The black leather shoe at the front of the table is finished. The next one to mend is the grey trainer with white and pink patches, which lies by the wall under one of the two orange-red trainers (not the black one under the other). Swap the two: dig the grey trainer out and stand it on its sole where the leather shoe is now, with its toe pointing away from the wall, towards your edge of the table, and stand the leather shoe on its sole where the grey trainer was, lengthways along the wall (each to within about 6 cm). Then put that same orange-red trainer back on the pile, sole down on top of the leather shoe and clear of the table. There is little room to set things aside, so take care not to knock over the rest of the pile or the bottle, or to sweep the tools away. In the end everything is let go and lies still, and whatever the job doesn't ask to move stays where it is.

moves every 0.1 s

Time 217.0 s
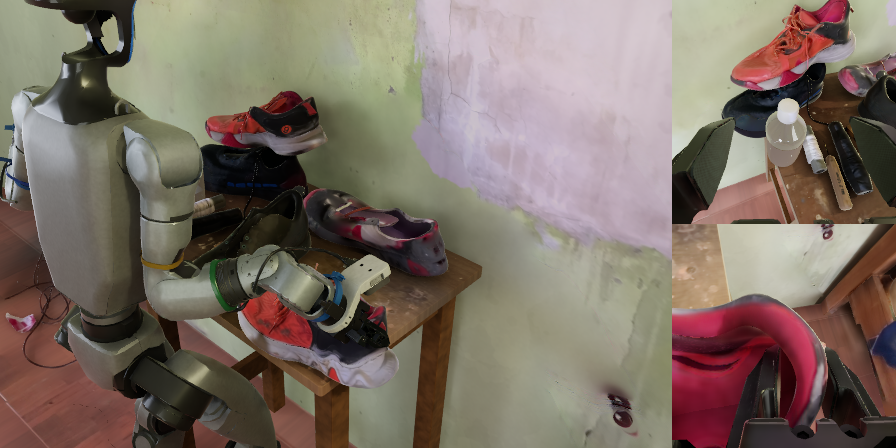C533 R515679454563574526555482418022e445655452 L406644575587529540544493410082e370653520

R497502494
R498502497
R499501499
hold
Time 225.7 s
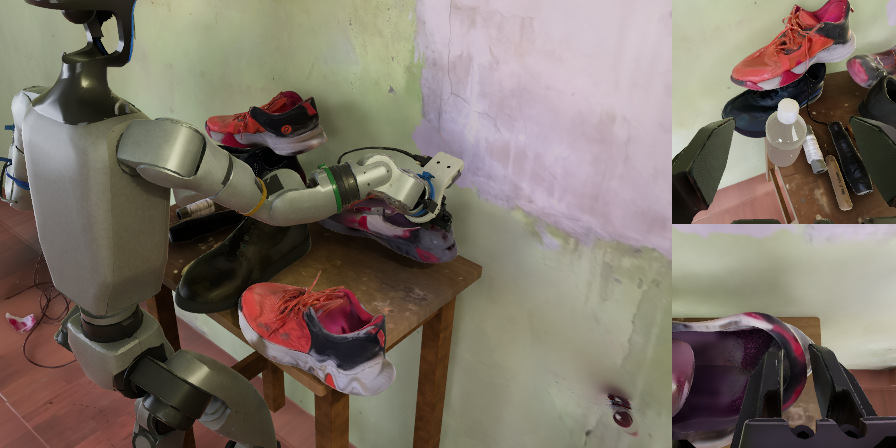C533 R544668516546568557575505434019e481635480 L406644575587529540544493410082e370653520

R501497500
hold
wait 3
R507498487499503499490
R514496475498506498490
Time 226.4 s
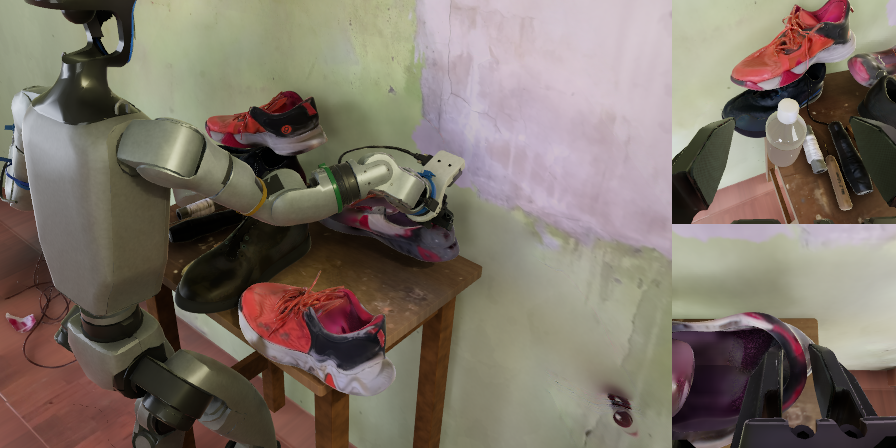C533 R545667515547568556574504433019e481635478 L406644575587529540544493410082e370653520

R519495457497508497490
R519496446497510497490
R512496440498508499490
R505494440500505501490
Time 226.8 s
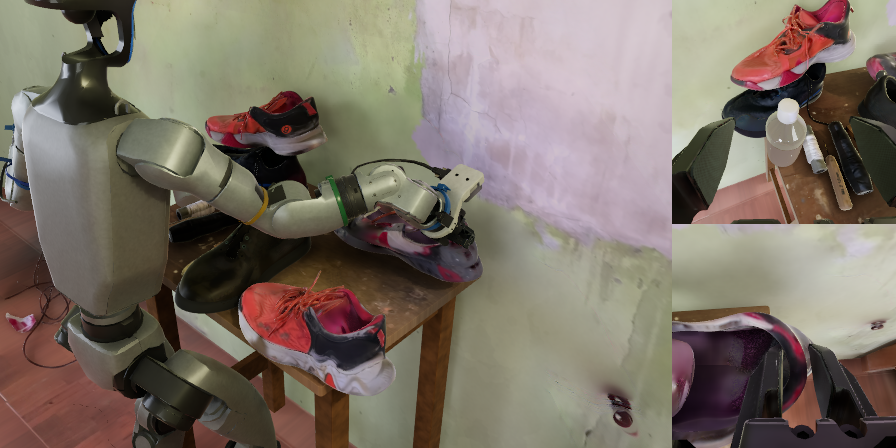C533 R551665497554569549568499426019e482635470 L406644575587529540544493410082e370653520

R493495441502498503490
R484497443503493505490
R476509455503489506490
R474520465502488505490
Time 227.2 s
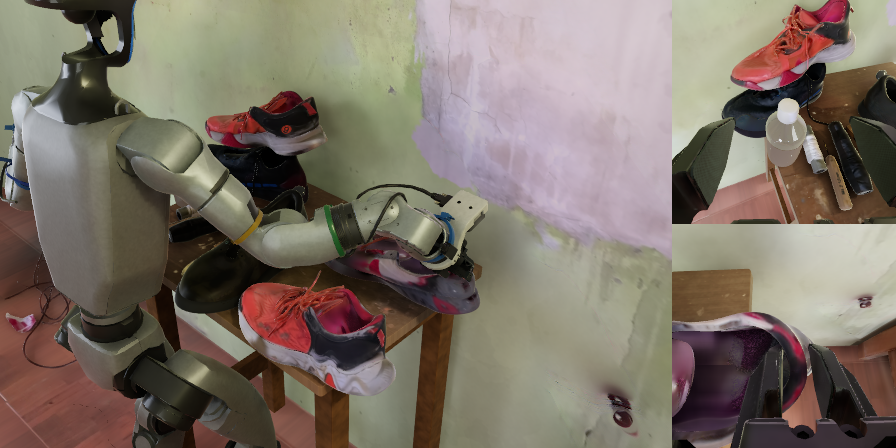C533 R546666478546572553573503432019e481638458 L406644575587529540544493410082e370653520

R482528481502492503490
R493528490502497501490
R498521497503501501490
R498515495502502502490
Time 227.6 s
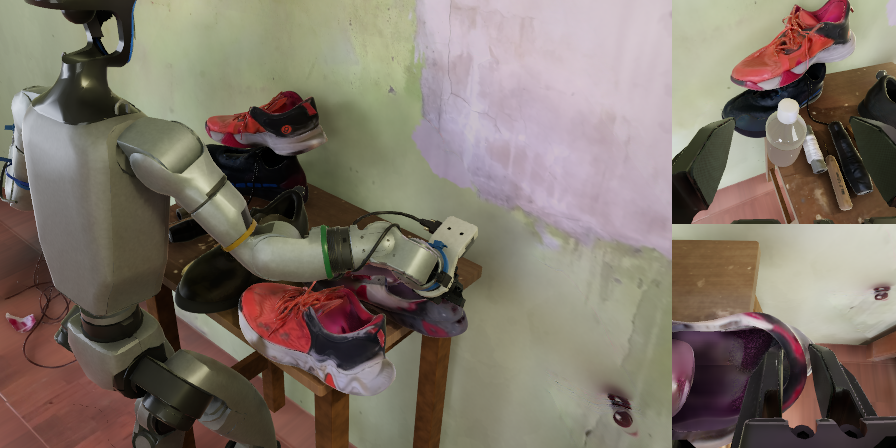C533 R543674475542571556578504437019e479640454 L406644575587529540544493410082e370653520

R498507495
R498506494501502502490
R499504494
R499504494
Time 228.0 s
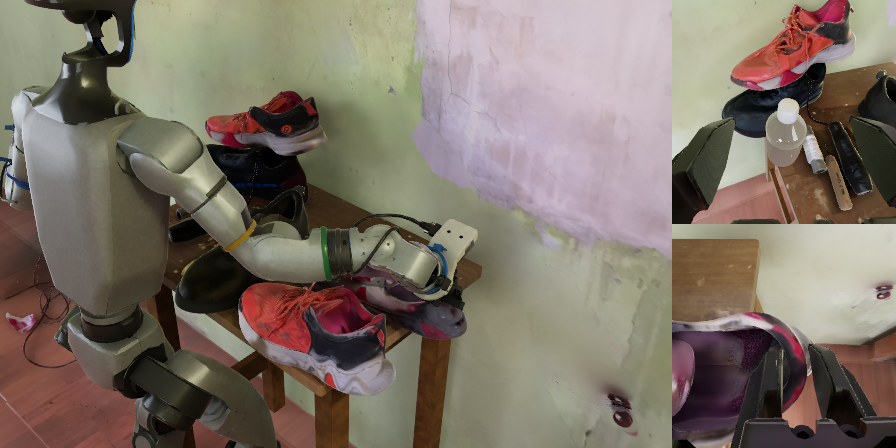C533 R542675475542571556577505437019e478640454 L406644575587529540544493410082e370653520

R499503495
R499501496
R500500498
hold
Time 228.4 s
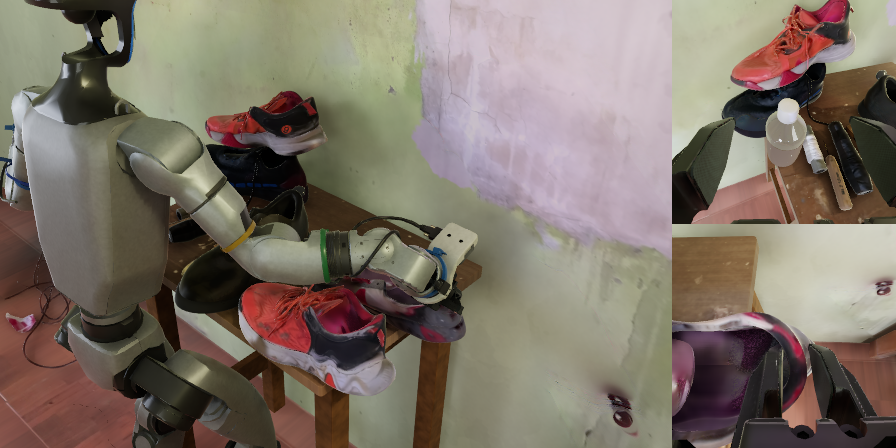C533 R542675474542571556576506436019e478640454 L406644575587529540544493410082e370653520

hold
R500500500500500500524
R500500500500500500524
R500500499499500500519
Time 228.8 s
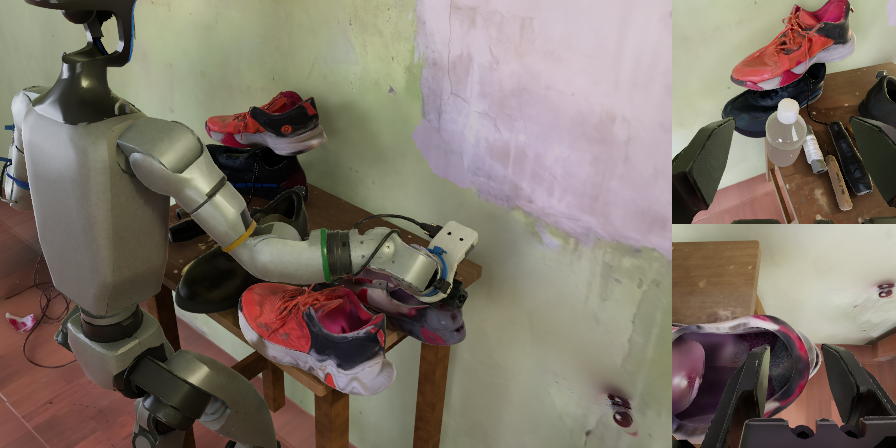C533 R542674475541571557577507436040e478640454 L406644575587529540544493410082e370653520

R500502498
R500503498
R500503498
R499503499
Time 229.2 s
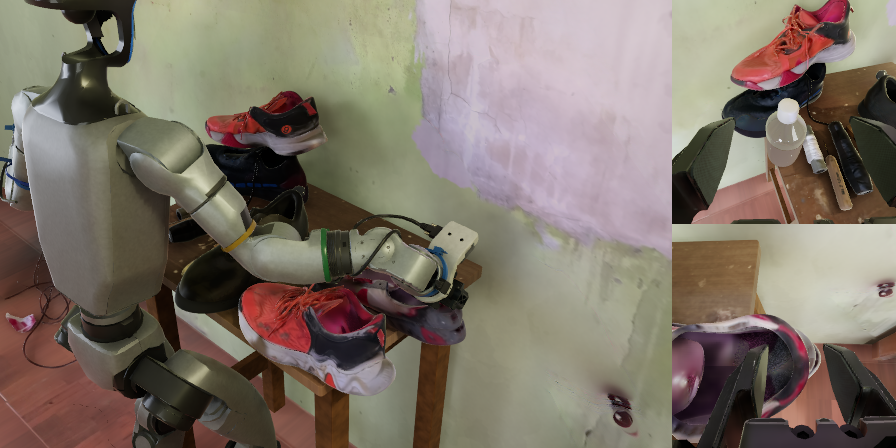C533 R542675475541571557577507436041e478640454 L406644575587529540544493410082e370653520

hold
hold
hold
hold
R492489491
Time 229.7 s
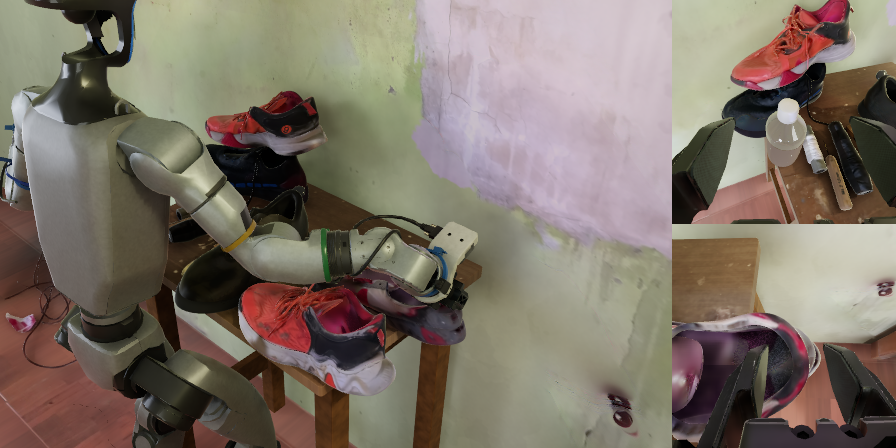C533 R542675474541571556577506436041e478640453 L406644575587529540544493410082e370653520

R485477481
R485468486497495497500
R489466498493490495500
R494473512487483492500
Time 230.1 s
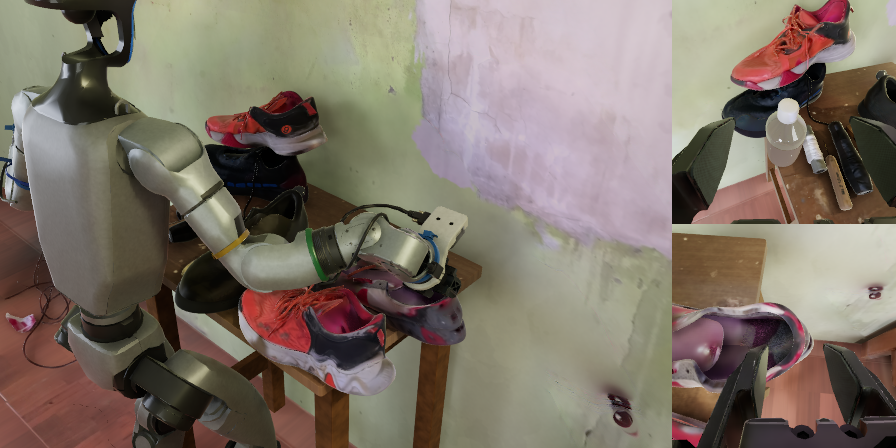C533 R538666470540572556580502440041e476641449 L406644575587529540544493410082e370653520

R494482521483479491500
R494491527482477490500e506489493
R495494530481475489500e508487495
R494497534483474490500
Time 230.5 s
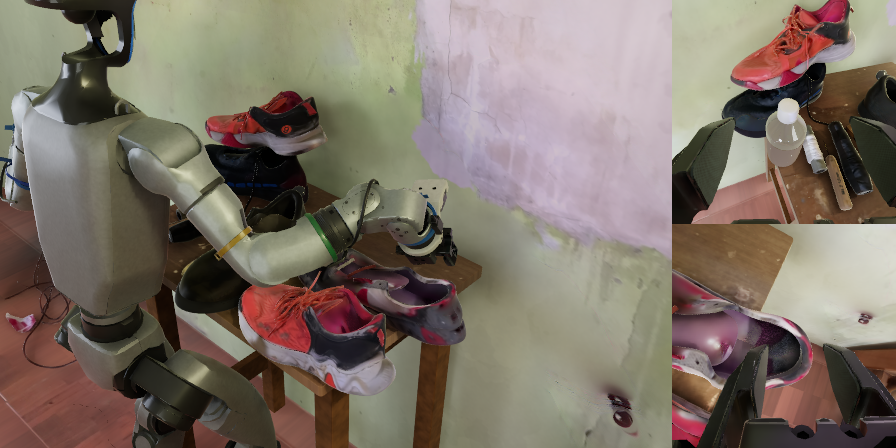C533 R536661479534581548593479470041e478637447 L406644575587529540544493410082e370653520

R493500536484474491500
R494499534485474490500
R494500531484474489500
R492501530485473490500e510487506
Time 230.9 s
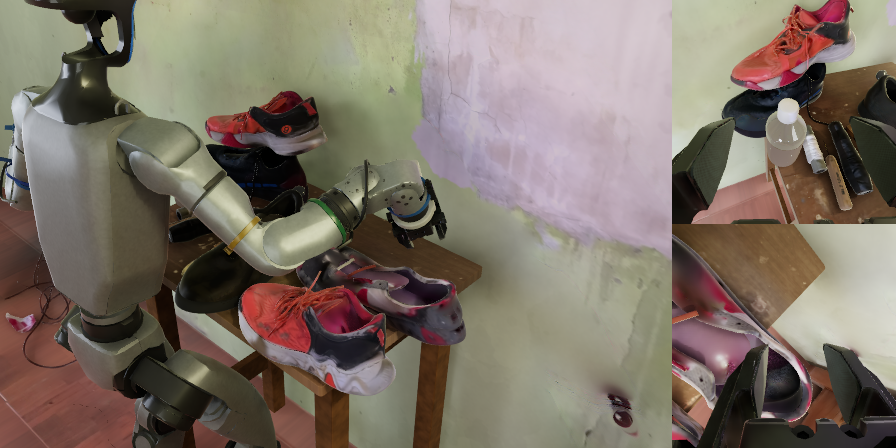C533 R533661492529585544593465507041e482634450 L406644575587529540544493410082e370653520

R492501528485473490500e510486507
R490502529486473491500
R487503531487472491500
R488502527488473491500
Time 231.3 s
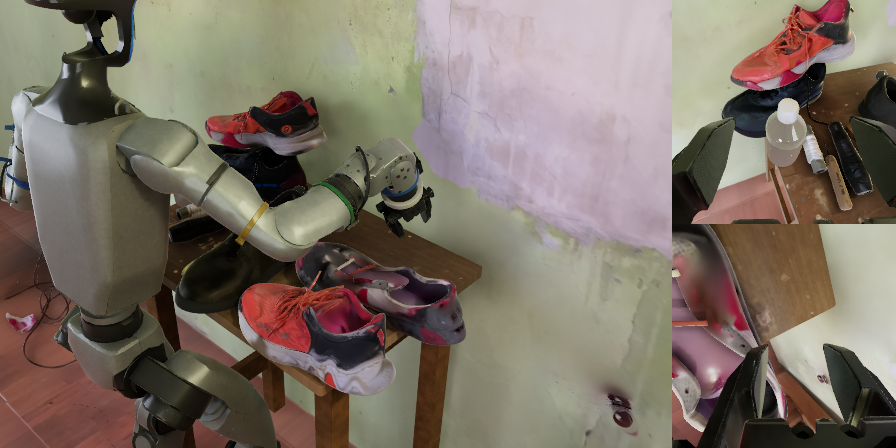C533 R529662502524589538580459544041e485630454 L406644575587529540544493410082e370653520

R488501525488473490500
R487501524488472491500
R486501523488472491500e507488512
R483501522489471492500e507488511
